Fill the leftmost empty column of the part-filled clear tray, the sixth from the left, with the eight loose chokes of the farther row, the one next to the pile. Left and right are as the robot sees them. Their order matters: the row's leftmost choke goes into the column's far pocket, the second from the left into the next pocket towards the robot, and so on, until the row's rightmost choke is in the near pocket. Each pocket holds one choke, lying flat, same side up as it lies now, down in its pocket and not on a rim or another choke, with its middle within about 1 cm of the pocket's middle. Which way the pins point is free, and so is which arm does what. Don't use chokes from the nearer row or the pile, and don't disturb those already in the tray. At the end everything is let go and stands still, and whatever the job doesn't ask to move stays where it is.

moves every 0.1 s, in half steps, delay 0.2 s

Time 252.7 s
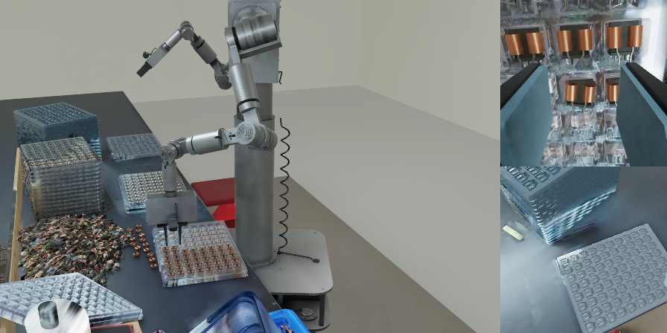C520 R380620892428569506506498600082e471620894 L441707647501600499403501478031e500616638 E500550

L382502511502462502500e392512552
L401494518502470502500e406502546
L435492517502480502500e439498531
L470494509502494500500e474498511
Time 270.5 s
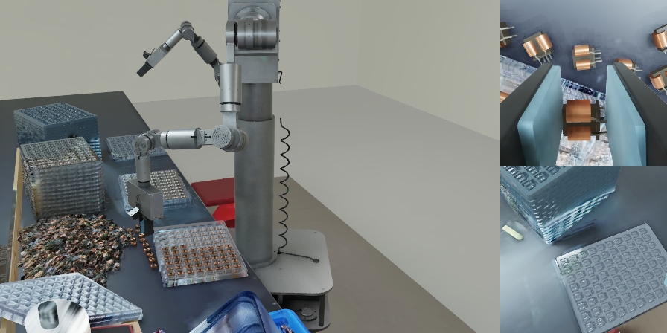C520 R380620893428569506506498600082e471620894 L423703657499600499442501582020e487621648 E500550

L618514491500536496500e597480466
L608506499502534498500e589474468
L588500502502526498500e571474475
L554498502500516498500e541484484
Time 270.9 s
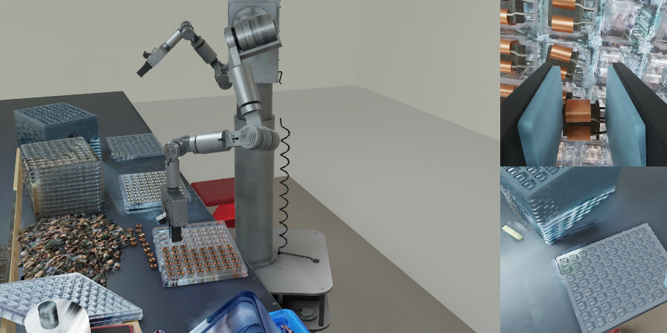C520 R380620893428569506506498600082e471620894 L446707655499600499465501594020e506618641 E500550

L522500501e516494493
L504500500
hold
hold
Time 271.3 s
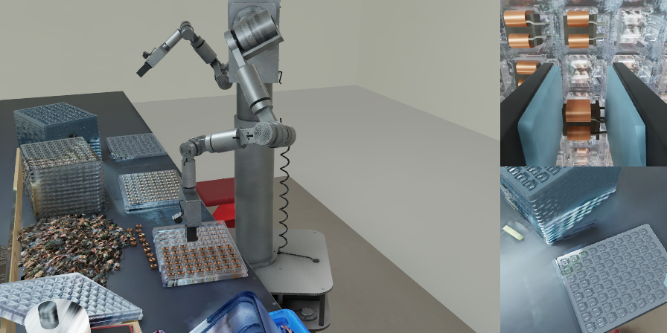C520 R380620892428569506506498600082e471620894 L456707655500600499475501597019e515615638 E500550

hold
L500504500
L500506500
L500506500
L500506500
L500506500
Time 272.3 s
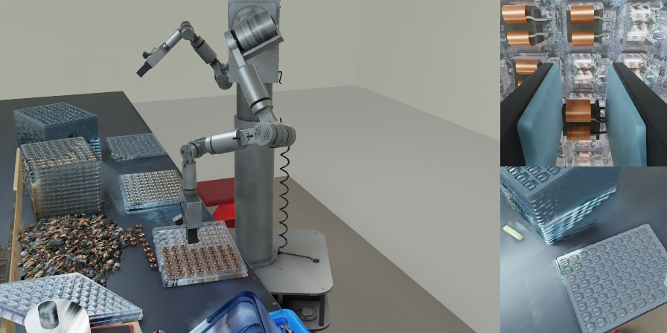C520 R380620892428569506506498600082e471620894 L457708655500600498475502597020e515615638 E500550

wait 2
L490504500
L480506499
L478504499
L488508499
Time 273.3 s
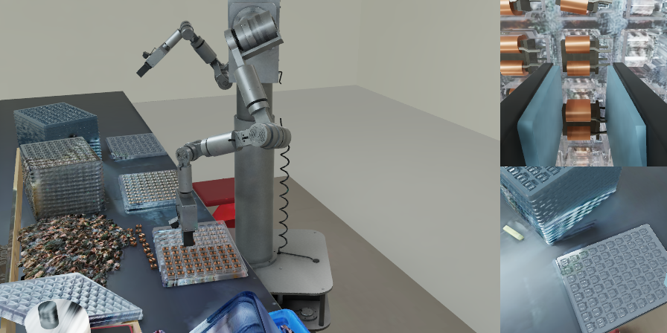C520 R380620892428569506506498600082e471620894 L454710654500600498475502597020e511616639 E500550

L500506500
L500504500500500500514
L500500502500500500512
hold
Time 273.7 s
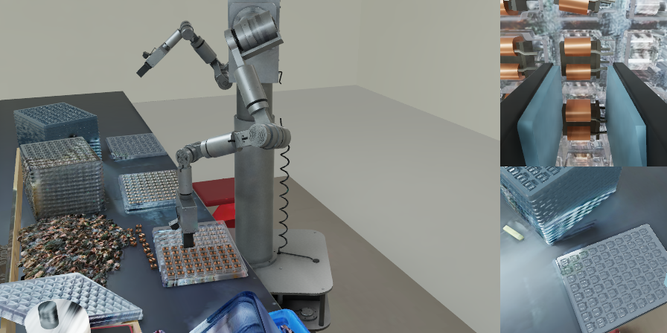C520 R380620892428569506506498600082e471620894 L454712654500600498475502597023e511617639 E500550

hold
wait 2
L500490500
L500478500
L500474500
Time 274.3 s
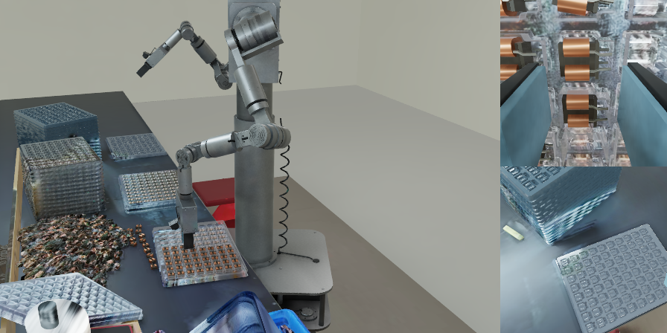C520 R380620892428569506506498600082e471620894 L453711655500600499475501597032e511617639 E500550

L500472498
L500472498
L500482500
L500494500
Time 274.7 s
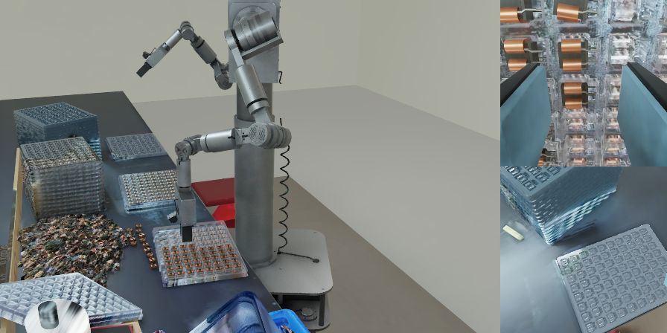C520 R380620892428569506506498600082e471620894 L452705655500600499475501597032e511615638 E500550

hold
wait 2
L490504498500494500500e492506504
L460514494498478502500e471520519
L424522493496460504500e443532536
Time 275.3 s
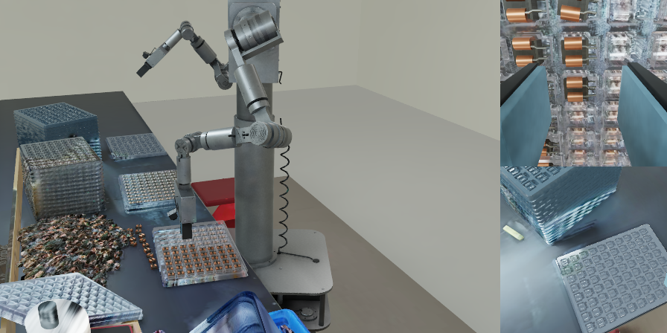C520 R380620892428569506506498600082e471620894 L453704655500600499475501597032e510615638 E500550

L396522502496448504500e416538551
L377516515498440504500e395536564
L369506531502440502500e383524569
L372494543504444502500e379510569
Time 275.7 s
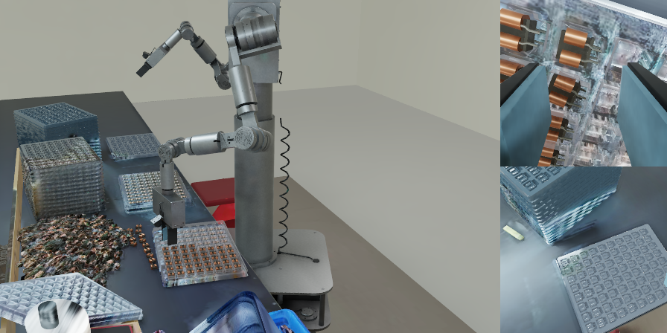C520 R380620892428569506506498600082e471620894 L436708653499600496444503583032e498621645 E500550

L384482551506452502500e390496563
L412480546506466500500e414490550
L445484530502482500500e447490532
L475492513500494502500e480496511
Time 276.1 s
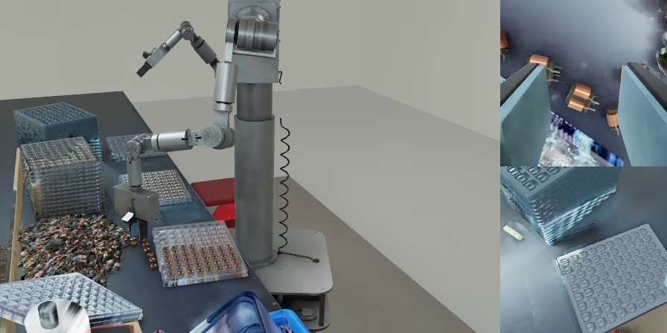C520 R380620892428569506506498600082e471620894 L412707662501600498416501554032e475623659 E500550

L494500504
hold
hold
hold
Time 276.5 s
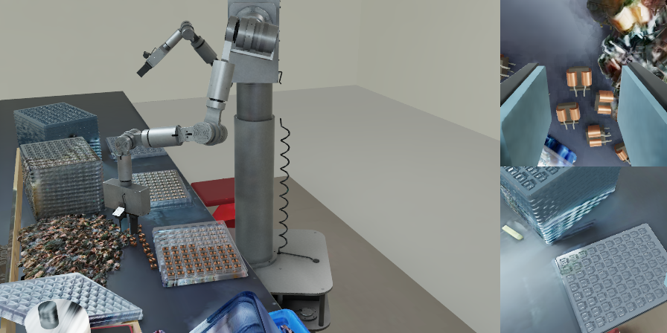C520 R380620893428569506506498600082e471620894 L406705665500600499413500550032e469622662 E500550

L502502498
L500504500
L500506500
L500506498
L500506500
L500504500
L500504500
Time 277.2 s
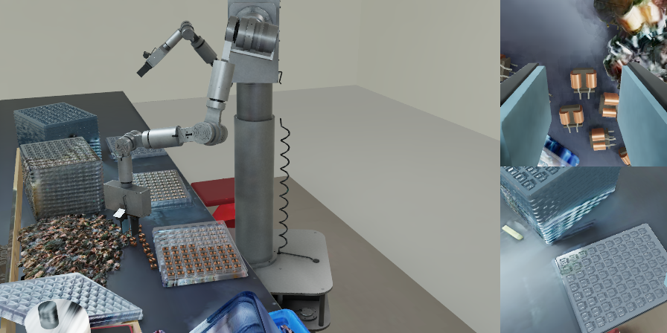C520 R380620893428569506506498600082e471620894 L406706665500600499413501549032e469622662 E500550

L500506500
L500506500
hold
hold
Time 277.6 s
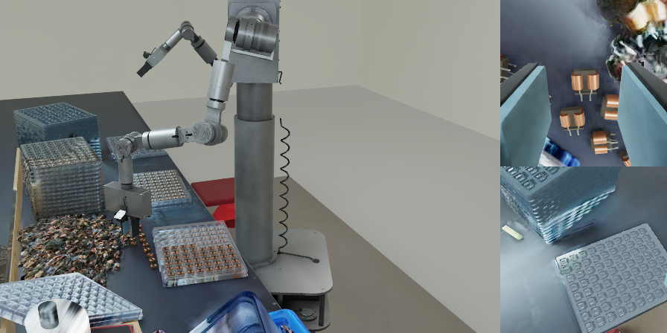C520 R380620893428569506506498600082e471620894 L407708665500600499413501549032e469622663 E500550

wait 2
L500512502500498500500
L500524502500494500500
L500528502500494500500
L500526502500496500500
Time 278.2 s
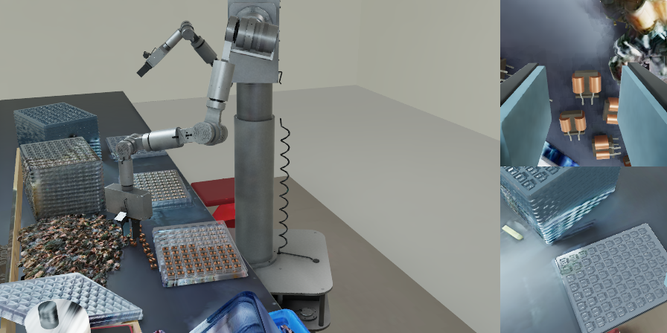C520 R380620893428569506506498600082e471620894 L407710665501600499413501548032e469622663 E500550

L502524502
L500524502
L500518500
L500514500
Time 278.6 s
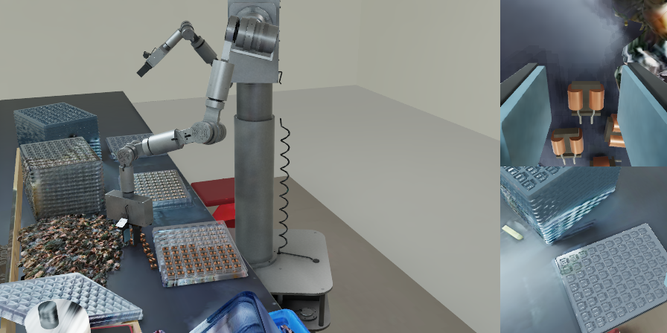C520 R380620893428569506506498600082e471620894 L407715665501600499411501546032e467622665 E500550

L500510500
L500506500
L500502500500500500482
L500500500500500500482
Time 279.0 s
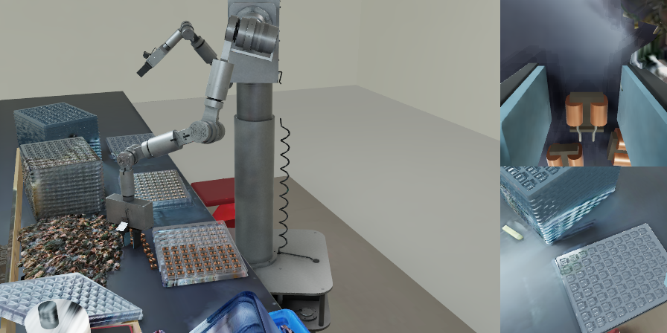C520 R380620893428569506506498600082e471620894 L407718665501600499411501546032e466622666 E500550

L500500500500498500492
hold
hold
hold
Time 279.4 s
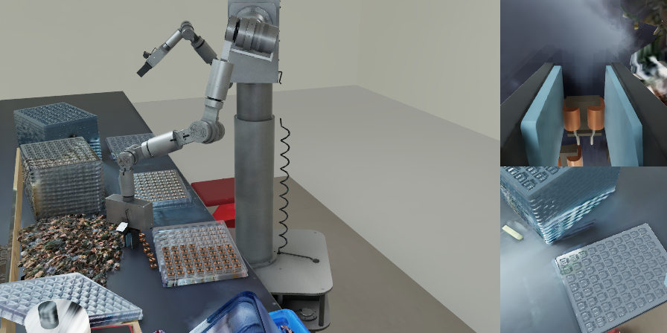C520 R380620893428569506506498600082e471620894 L407718665500600499411501546018e466622666 E500550

L500490500500500500506
L500478500
L500474500
L500478500
L508480498500494500500
L516480495500488500500
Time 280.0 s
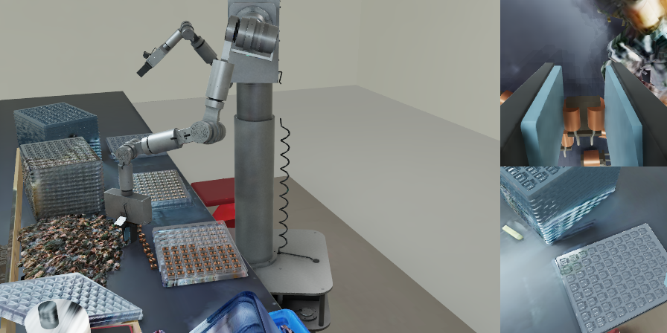C520 R380620893428569506506498600082e471620894 L406713666500600499411500546018e468622665 E500550

L518482495500488500500
L518482497502488500500
L512490499502492500500
L512488497500492500500
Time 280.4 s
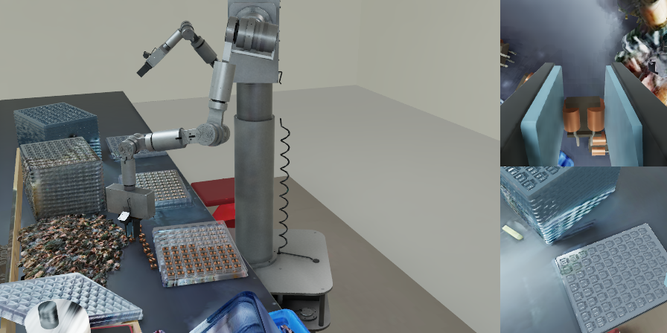C520 R380620893428569506506498600082e471620894 L409708666500600500408500539018e472623664 E500550

L516482497500488500500
L518482495500486500500
L518482495500486500500
L512488497500492500500
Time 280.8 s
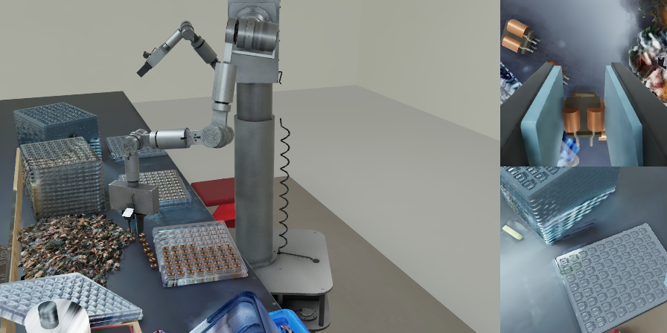C520 R380620893428569506506498600082e471620894 L412705665500600500405500532018e475625663 E500550

L512488497500492500500
L516482497500488500500
L518482497500488500500
L518482497500488500500
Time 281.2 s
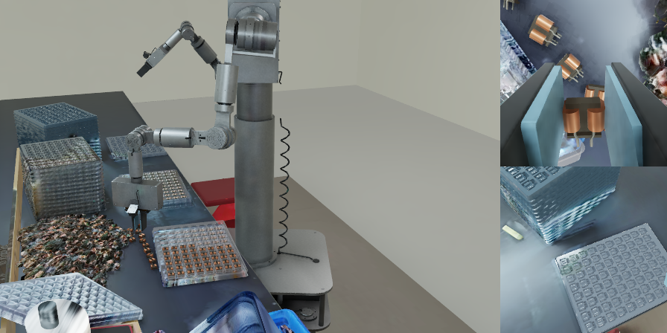C520 R380620893428569506506498600082e471620894 L415701664500600500403500524018e479626663 E500550

L510488498500492500500
L504496500
hold
hold
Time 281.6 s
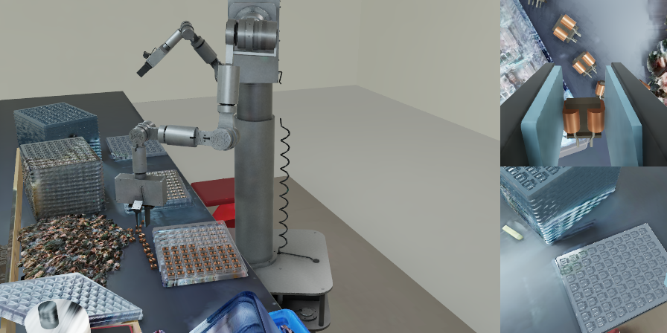C520 R380620893428569506506498600082e471620894 L418698663500600500402500518018e482627663 E500550

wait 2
L506504494498496500500e508502496
L523514481496490502500e527502483
L547524466496484502500e554500464
L570528459494478502500e572494449
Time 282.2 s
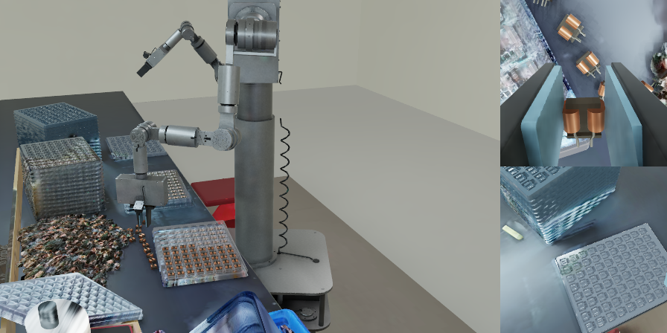C520 R380620893428569506506498600082e471620894 L419699662500600499401500515018e484627662 E500550

L588528456494474502500e587486440
L604528459496474500500e593474434
L607522473498476500500e591464434
L608516487502478498500e583456438
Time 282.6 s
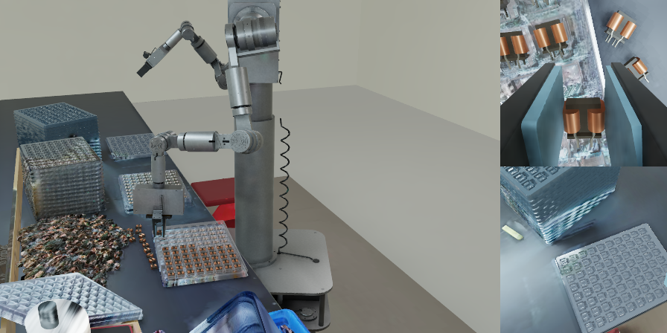C520 R380620893428569506506498600082e471620894 L434704654497600495400497496018e499624651 E500550

L604510497506482496500e571452443
L592504506506484496500e556454451
L576502507504488496500e540462464
L546502506504494496500e523478481
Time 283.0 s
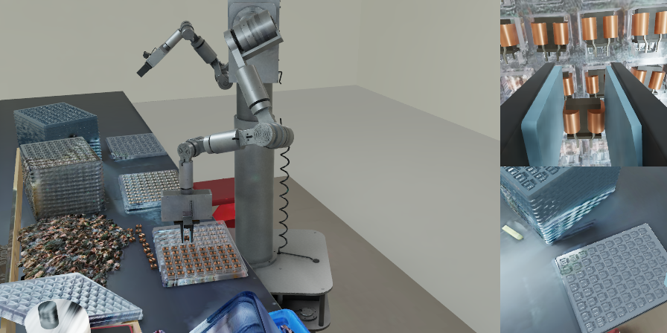C520 R380620893428569506506498600082e471620894 L455707652498600497402498480018e515616639 E500550

L518500501e508492494
hold
hold
hold
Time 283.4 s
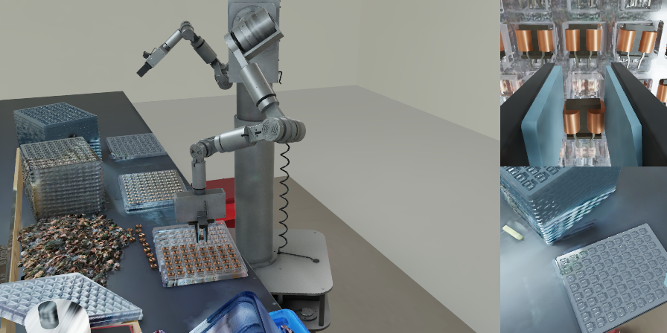C520 R380620893428569506506498600082e471620894 L464707653501600500403501476018e520611635 E500550

hold
L500502500
L500504500
L500506500
L500506500
L500506500
L500506500
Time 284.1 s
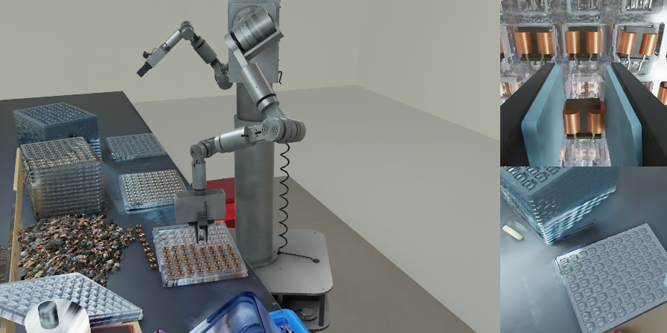C520 R380620893428569506506498600082e471620894 L464707653501600499403501475018e520611635 E500550

L500504500
hold
hold
hold
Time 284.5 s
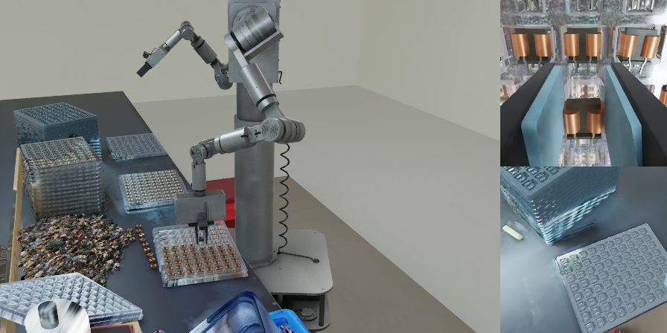C520 R380620893428569506506498600082e471620894 L464708653501600499403501475018e520611635 E500550

hold
L498508502
L498516504
L498516504
L500512502
L500508500
L500504500
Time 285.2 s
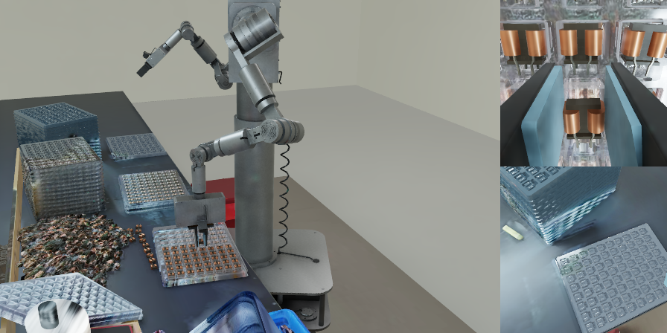C520 R380620893428569506506498600082e471620894 L464711653501600499403501475018e519613636 E500550

L500502500500500500514
L500502500500500500510
hold
hold
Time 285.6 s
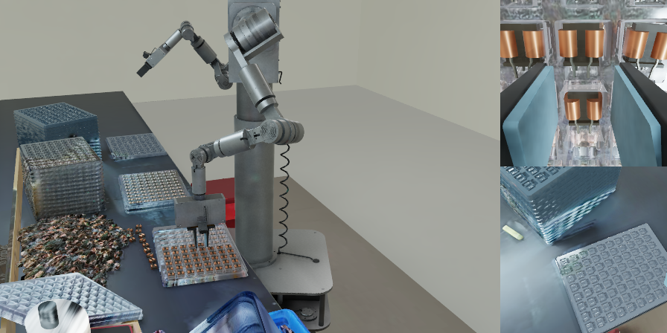C520 R380620893428569506506498600082e471620894 L464712653501600499403501475028e519613637 E500550

hold
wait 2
L500488500
L500476500
L500474500
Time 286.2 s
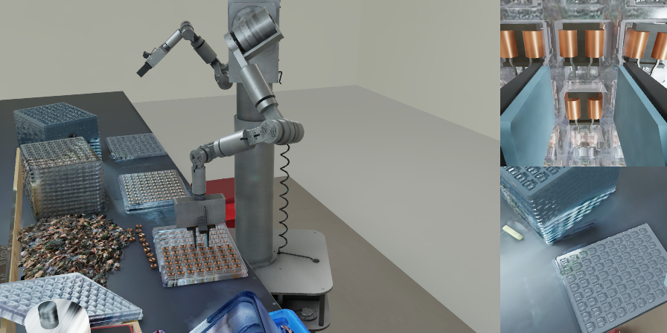C520 R380620893428569506506498600082e471620894 L464711654501600500403500476028e519613636 E500550

L500474500
L500474500
L500482500
L500494498
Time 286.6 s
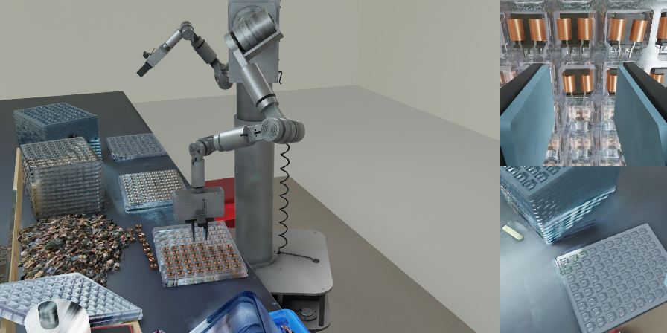C520 R380620893428569506506498600082e471620894 L463705654500600500403500476028e520611635 E500550

hold
hold
hold
L494504500500496500500e498506504
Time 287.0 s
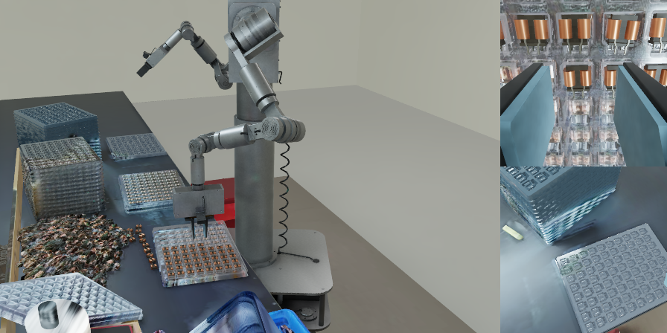C520 R380620893428569506506498600082e471620894 L463704654500600500403500476028e520611634 E500550

L472510497498486502500e485520515
L446518494496474504500e467536529
L422520499494466504500e446546544
L398520510496460504500e424552555
L383516525500456504500e405550564
